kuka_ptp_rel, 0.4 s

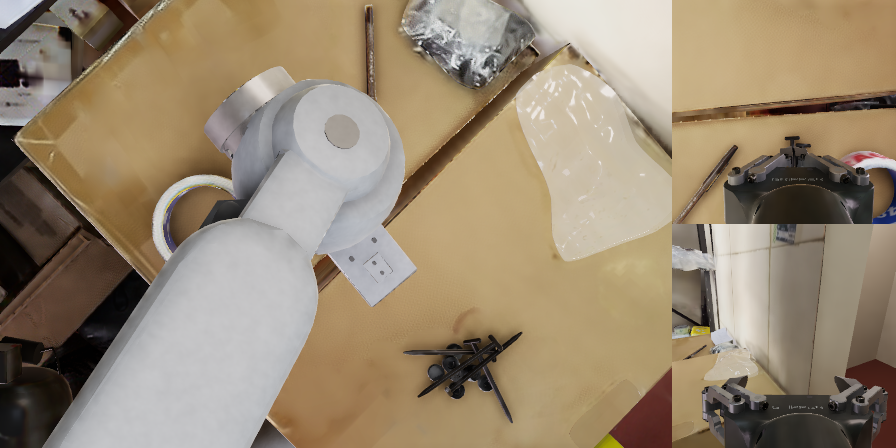R joints -105 57 71 134 42 -33 -22, 420 -342 180, 93 26 -28, 27 -96 1, 102. L joints 142 74 -70 -60 -36 -20 63, 584 121 15, -8 -7 -99, -65 76 0, 3. Camera 593 151 720, -3 -7 -100, 2 -100 7

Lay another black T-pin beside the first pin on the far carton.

L: PTP_REL {A1 -0.25, A2 0.09, A3 -0.12, A4 -0.10, A5 0.03, A6 0.31, A7 0.41}
L: GRIP(14.3)
